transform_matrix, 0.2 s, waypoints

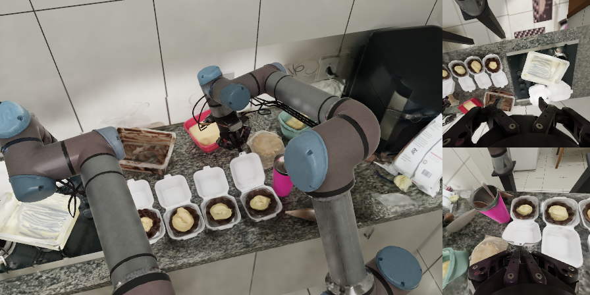R 529 -32 114, -32 -26 -91, -23 95 -20, 0. L 419 492 349, 33 -6 -94, 17 98 0, 88. Camera -294 231 1214, 61 -15 -78, -23 -97 0
right matrix: -0.919 -0.234 -0.318 0.529 -0.151 0.952 -0.265 -0.032 0.365 -0.195 -0.910 0.114; gripper: 0.000
left matrix: -0.926 0.173 0.334 0.419 0.164 0.985 -0.056 0.492 -0.339 0.003 -0.941 0.349; gripper: 0.088

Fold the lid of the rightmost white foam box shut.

right matrix: -0.919 -0.234 -0.317 0.463 -0.151 0.952 -0.264 -0.043 0.364 -0.195 -0.911 0.161
left matrix: -0.926 0.173 0.335 0.419 0.163 0.985 -0.056 0.492 -0.340 0.003 -0.941 0.349; gripper: 0.087
